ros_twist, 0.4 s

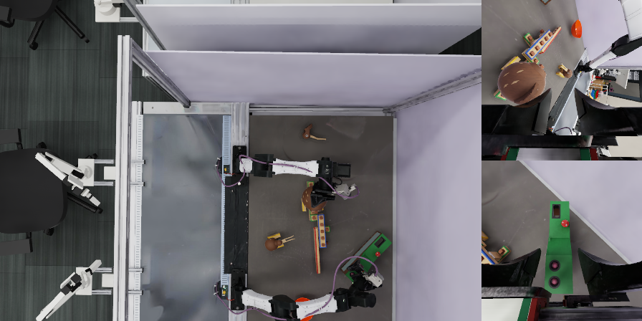R 587 -155 142, 59 63 -51, 73 -68 1, 83. L 346 148 234, 7 -87 -49, -38 -47 80, 47. Camera 56 289 2009, -3 2 -100, 100 1 -3

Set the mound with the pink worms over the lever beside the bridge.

right_twist: {linear: {x: 0.000, y: 0.000, z: 0.000}, angular: {x: 0.00, y: 0.00, z: 0.00}}
right_gripper: {position: 0.083}
left_twist: {linear: {x: 0.015, y: -0.024, z: -0.019}, angular: {x: 0.03, y: -0.56, z: -0.32}}
left_gripper: {position: 0.048}
